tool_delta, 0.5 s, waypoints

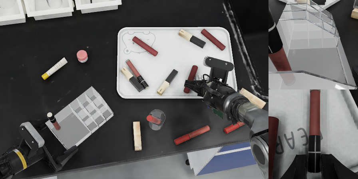R 232 940 432, 14 86 49, 96 -1 -26, 14. L -210 942 281, 68 41 60, 66 -1 -75, 93. Camera 968, 0 91 41, 100 0 0

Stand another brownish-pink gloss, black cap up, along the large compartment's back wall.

R511442424516492526486 L500500500500500500490
